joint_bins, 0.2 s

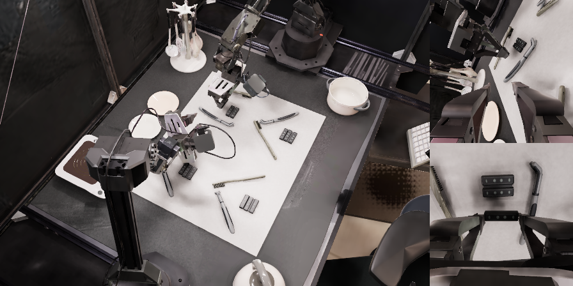R joints -17 10 27 -1 50 -104, 114 -122 42, 1 6 -100, 3 100 6, 40. L joints 25 19 44 30 -47 46, 136 3 76, 6 -93 -36, -48 29 -83, 29. Camera -244 589 989, 27 -49 -83, -88 -48 0

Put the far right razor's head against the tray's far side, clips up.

128 136 125 128 128 128 0 128 128 128 128 128 128 128
